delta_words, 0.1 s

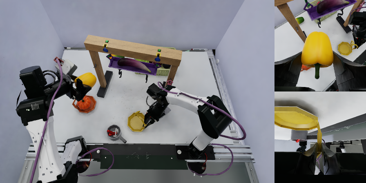R 59 866 299, -36 87 -35, 67 -2 -74, 11. L -219 583 384, 60 34 73, 77 1 -64, 68. Camera 944, 1 86 51, 100 -1 0

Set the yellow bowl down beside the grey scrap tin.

R left 11 down 3 near 1 tipnear 1 ccw 1 tipleft 4 close 11 L right 0 tipaway 0 close 41
